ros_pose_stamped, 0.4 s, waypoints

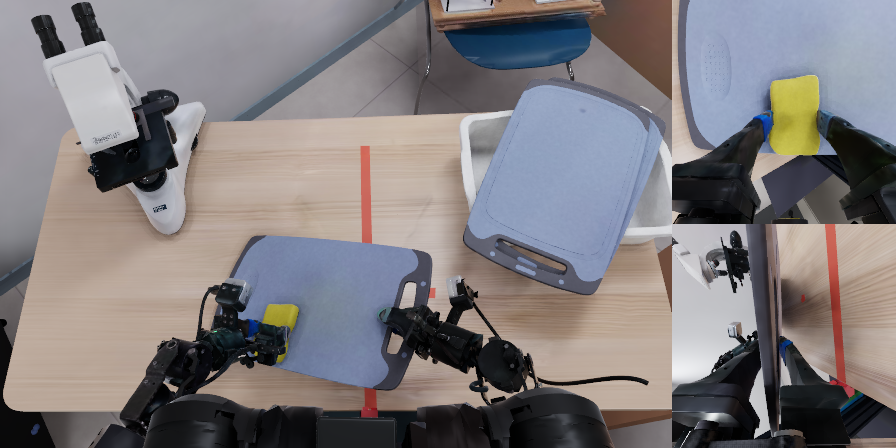R 212 -29 142, 47 78 -41, -15 -39 -91, 7. L 208 158 88, 40 -47 -79, -27 -88 39, 51. Camera -3 1 994, 40 5 -91, -1 -100 -6
right_pose: {position: {x: 0.2123, y: -0.0294, z: 0.1415}, orientation: {x: -0.817, y: 0.196, z: -0.162, w: 0.518}}
right_gripper: {position: 0.0070}
left_pose: {position: {x: 0.2076, y: 0.1581, z: 0.0881}, orientation: {x: 0.941, y: -0.087, z: 0.235, w: 0.228}}
left_gripper: {position: 0.0511}

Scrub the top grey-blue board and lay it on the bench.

right_gripper: {position: 0.0000}
left_pose: {position: {x: 0.1825, y: 0.0939, z: 0.1129}, orientation: {x: 0.926, y: -0.148, z: 0.235, w: 0.256}}
left_gripper: {position: 0.0100}
